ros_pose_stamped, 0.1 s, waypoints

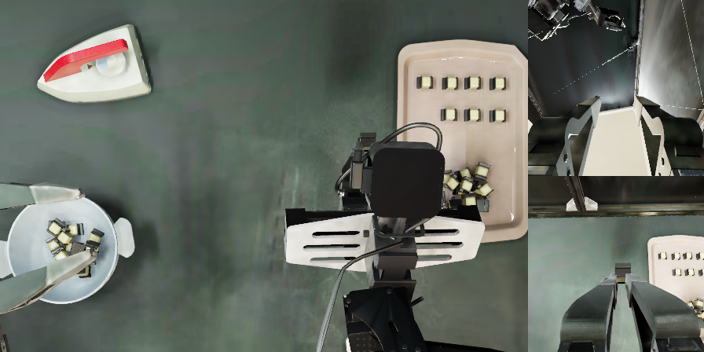R 209 -86 221, 77 1 -64, 0 -100 -2, 12. L 147 130 377, 17 -92 36, 98 20 3, 42. Camera 145 7 861, 7 0 -100, -1 -100 0
right_pose: {position: {x: 0.2089, y: -0.0862, z: 0.2211}, orientation: {x: -0.905, y: 0.004, z: -0.426, w: 0.009}}
right_gripper: {position: 0.0119}
left_pose: {position: {x: 0.1466, y: 0.1298, z: 0.3771}, orientation: {x: 0.370, y: 0.429, z: -0.514, w: 0.644}}
left_gripper: {position: 0.0418}

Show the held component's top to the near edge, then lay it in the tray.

right_pose: {position: {x: 0.2092, y: -0.0922, z: 0.2101}, orientation: {x: -0.872, y: 0.003, z: -0.489, w: -0.002}}
right_gripper: {position: 0.0000}
left_pose: {position: {x: 0.1480, y: 0.1303, z: 0.3678}, orientation: {x: 0.370, y: 0.447, z: -0.512, w: 0.634}}
left_gripper: {position: 0.0420}
